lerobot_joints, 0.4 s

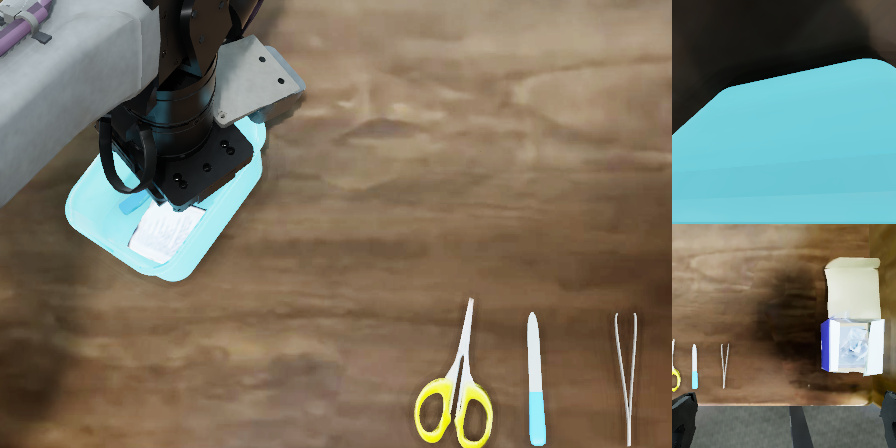R joints 15 75 92 -80 8 13, 275 -260 309, 46 -2 -89, -1 -100 2, 90. L joints -22 135 105 -66 -11 25, 406 179 22, -1 22 -98, -74 -65 -14, 18. Camera 148 -2 700, 30 8 -95, 2 -100 -8
{"right_j1.pos": 14.9, "right_j2.pos": 75.1, "right_j3.pos": 91.9, "right_j4.pos": -80.0, "right_j5.pos": 7.9, "right_j6.pos": 13.1, "right_grip.pos": 100, "left_j1.pos": -22.5, "left_j2.pos": 134.5, "left_j3.pos": 105.1, "left_j4.pos": -66.0, "left_j5.pos": -11.3, "left_j6.pos": 25.2, "left_grip.pos": 20}

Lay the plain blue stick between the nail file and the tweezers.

{"right_j1.pos": 14.9, "right_j2.pos": 75.1, "right_j3.pos": 91.9, "right_j4.pos": -80.0, "right_j5.pos": 7.9, "right_j6.pos": 13.1, "right_grip.pos": 100, "left_j1.pos": -22.6, "left_j2.pos": 135.0, "left_j3.pos": 103.9, "left_j4.pos": -63.1, "left_j5.pos": -11.4, "left_j6.pos": 25.3, "left_grip.pos": 19}
